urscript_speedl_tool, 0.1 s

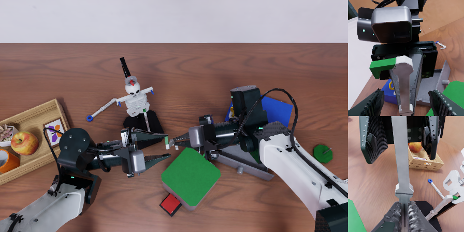R 3 619 239, -96 27 -4, -15 -42 90, 8. L -27 579 212, 99 2 17, 13 49 -86, 35. Camera 803, -1 90 44, 100 1 0

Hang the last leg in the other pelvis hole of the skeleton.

speedl(in_tool([0.000, 0.000, 0.000, 0.00, 0.00, 0.00]), a=5) # right
rq_move(255) # right
speedl(in_tool([0.001, -0.006, 0.014, 0.01, -0.01, 0.02]), a=5) # left
rq_move(163) # left
